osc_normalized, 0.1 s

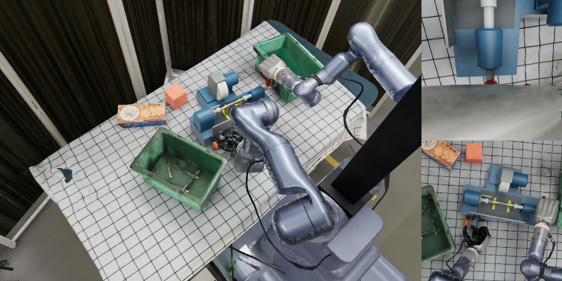R 484 -235 157, 8 -3 -100, 98 -18 8, 23, tips -12 96 116, -28 116 142, -27 72 89, -41 85 76, -54 84 63. L 418 69 64, 73 54 -43, 7 -68 -73, 33, tips 2 97 116, 18 127 137, 22 85 85, 38 88 75, 62 88 84. Camera -26 490 1081, 41 -34 -85, -63 -77 0

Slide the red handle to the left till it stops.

[0.000, 0.002, 0.000, 0.000, 0.000, 0.000, 0.85, 0.000, 0.000, 0.000, 0.000, 0.000, 0.000, 0.000, 0.000, 0.000, 0.000, 0.000, 0.000, 0.000, 0.000, 0.000, 0.011, 0.009, -0.010, 0.000, 0.000, 0.000, 0.18, 0.000, 0.000, 0.000, 0.000, 0.000, 0.000, 0.000, 0.000, 0.000, 0.000, 0.000, 0.000, 0.000, 0.000, 0.000]
